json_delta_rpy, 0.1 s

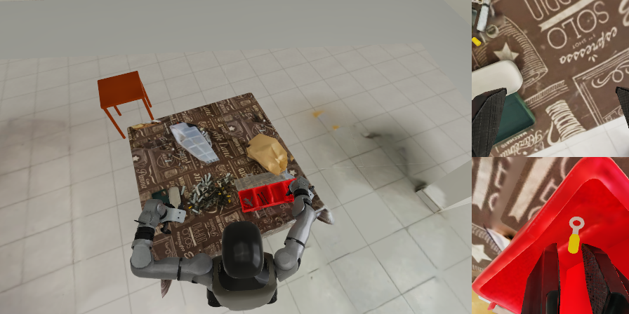R 376 -274 25, 26 1 -97, -74 64 -19, 17. L 213 278 128, -3 -17 -98, -99 17 0, 81. Camera -95 29 1126, 53 -3 -85, -6 -100 0

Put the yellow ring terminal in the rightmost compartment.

{"right": {"grip": 0.20}, "left": {"grip": 1.00}}
